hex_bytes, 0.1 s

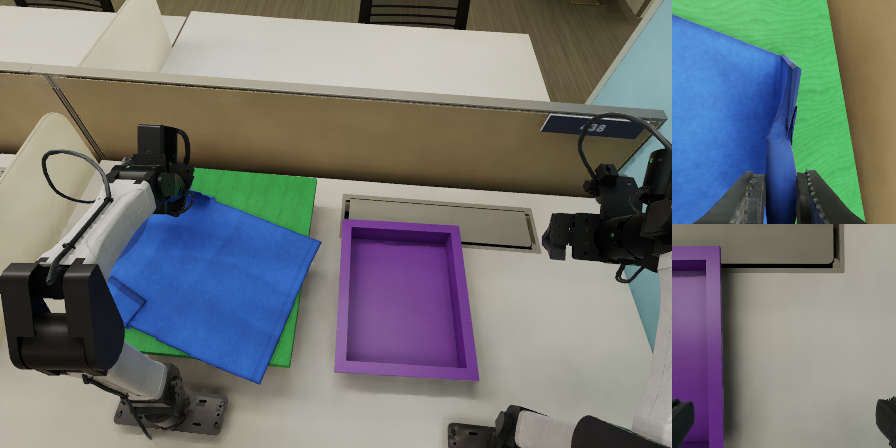R 400 543 328, 4 89 46, 100 0 -8, 81. L -319 684 532, -19 79 58, 30 -52 80, 12. Camera 858, 2 84 55, 100 -3 0

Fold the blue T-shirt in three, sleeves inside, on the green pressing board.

8008008008008008000007FB7EB8047FB8047F8FFF
